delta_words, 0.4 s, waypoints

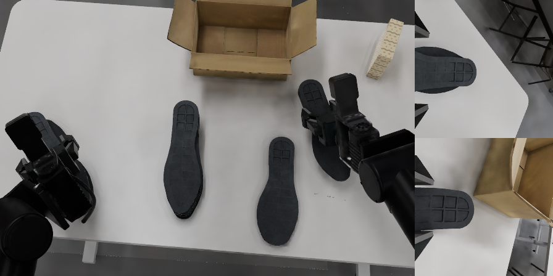R 246 1037 464, -21 71 68, 95 -1 30, 57. L -321 966 342, -40 71 58, 82 0 57, 78. Camera 1094, 0 93 36, 100 0 0

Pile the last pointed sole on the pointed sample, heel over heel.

R left 156 up 33 near 37 tipaway 6 cw 8 tipleft 1 close 30 L right 0 tipaway 0 open 1
